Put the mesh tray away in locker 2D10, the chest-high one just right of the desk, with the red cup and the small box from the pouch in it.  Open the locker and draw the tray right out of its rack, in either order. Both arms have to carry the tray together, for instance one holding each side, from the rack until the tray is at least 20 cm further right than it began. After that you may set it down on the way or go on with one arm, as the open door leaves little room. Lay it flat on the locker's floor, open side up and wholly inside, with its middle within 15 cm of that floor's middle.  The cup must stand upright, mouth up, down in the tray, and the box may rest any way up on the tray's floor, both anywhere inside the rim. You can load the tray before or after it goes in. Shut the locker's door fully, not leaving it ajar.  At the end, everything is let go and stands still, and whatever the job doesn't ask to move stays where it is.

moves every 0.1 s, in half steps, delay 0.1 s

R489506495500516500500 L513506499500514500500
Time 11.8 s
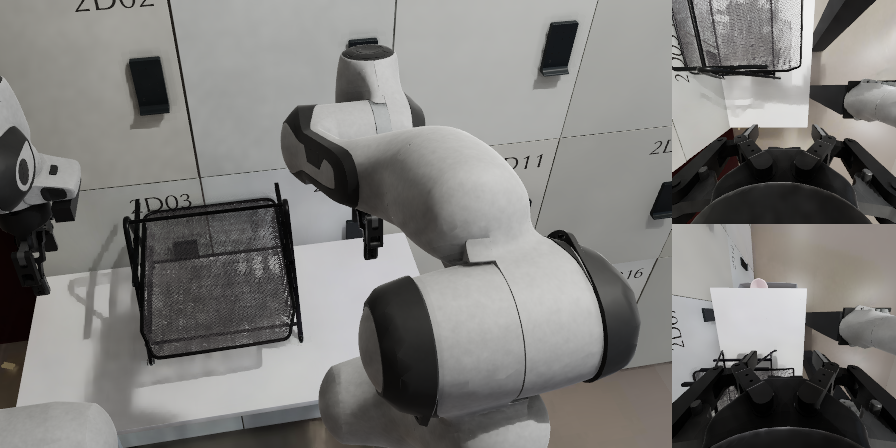C542 R510692452501600498519497402085e531604337 L387689430498600501518501402085e409605313

R475510492498530500500 L525512498500530498500
R464516487498544500491 L535518499500544498491
R456520485498548500491 L540524496501550496491
R459526483498552500487 L541530494499552496487
R461530482496552499495 L539534491499552496495
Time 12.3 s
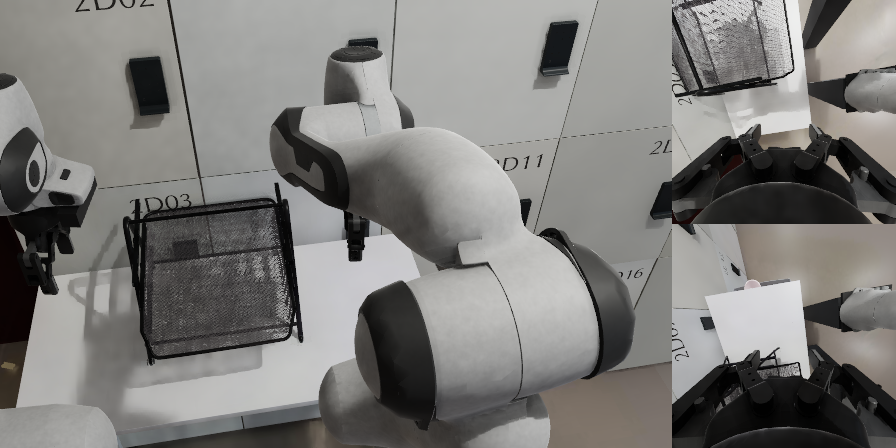C542 R506692451501600497503497400077e530604337 L391690431499600501501501400076e407605313

R465532483496554499491 L537534491501552494491
R467532485498554500500 L537534493501552494500
R468532488498554500492 L537534493501552494492
R466532487498556500500 L539534493501552494500
R466532487496556499492 L539534493501552496492
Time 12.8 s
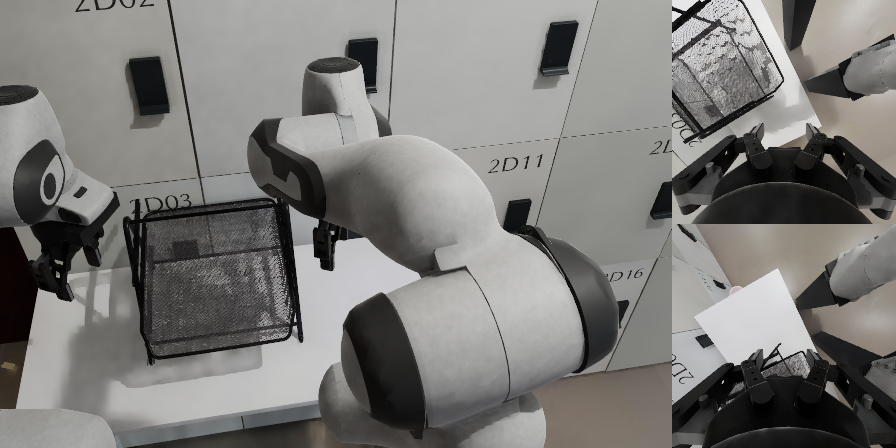C542 R497696447500600496468496405065e527605336 L399694430501600500466501406065e402605312

R466532487496554499495 L539534493501554496495
R466534487496554499491 L539534493499554496491
R466534489498554500495 L539534493499554496495
R466534489496554499491 L538534495499552496491
R466534489496554499500 L538536497499552496495
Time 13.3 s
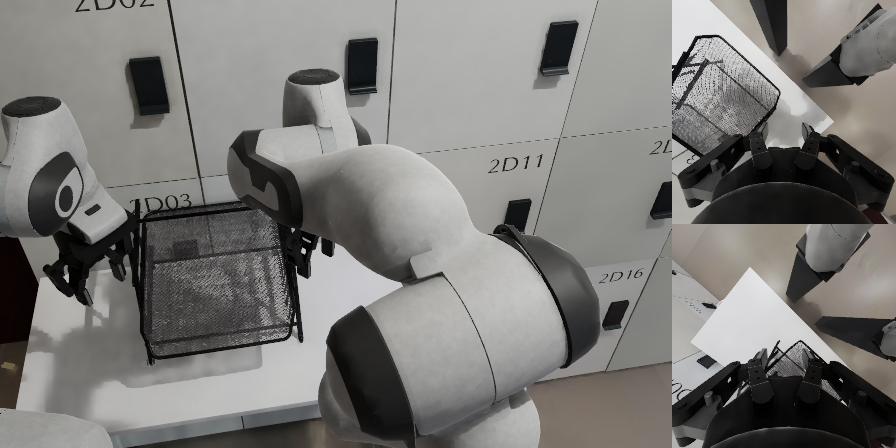C542 R490699444499600495439496421054e523605336 L407697429503600500438502422054e397605313

R468536490496556499491 L535540499499552496491
R467538492496556499495 L535544499497552495495
R468546494496556499492 L532550502497552495492
R470552496496554499500 L530556504497552497500
R476566504496552499493 L522570510497552497493
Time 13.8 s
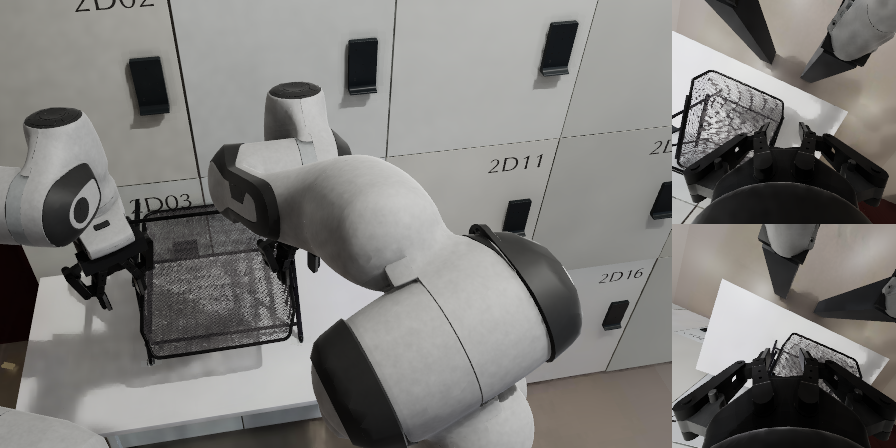C542 R483702442498600495419496442045e520605335 L414701429505600499418504443045e393604315

R483574508496548501500 L514578512497548497500
R491570510496540501500 L505572512496538499500
R495566511494532500500 L498568510498530500500
R498558510494526500500 L494558509498524501500
R498552510496522501500 L492552508498520501500
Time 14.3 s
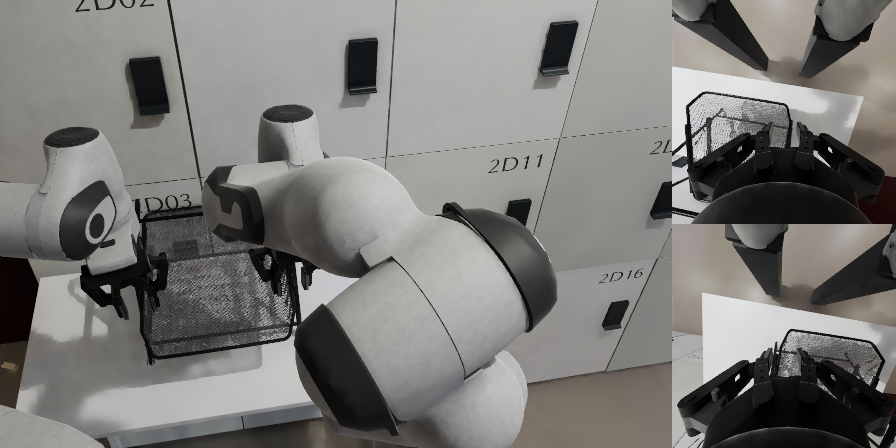C542 R480712443497600496406496466038e516603340 L418711430507600497406506468038e392601324

R498546508496518501500 L492546506498516501500
R499542506496516501500 L492542506500514502500
R499538506496514501500 L493538504500514502500
R499538506498514501500 L491538502500514502500
R499538504498514501500 L491538502500514502500
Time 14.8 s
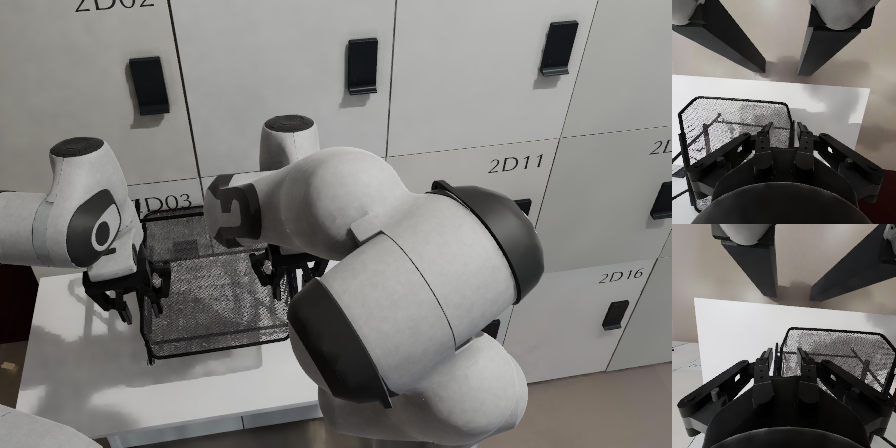C542 R479717444497600495404495474038e515602345 L418716432508600497403507475038e392600330

R500534502498512501500 L491534502500512502500
R500528500496510499500 L492530500498510501500
R500524500496508499500 L492524500497506503500
R500520500498508500500 L492520500499506504500
R501518502498506500500 L494518500
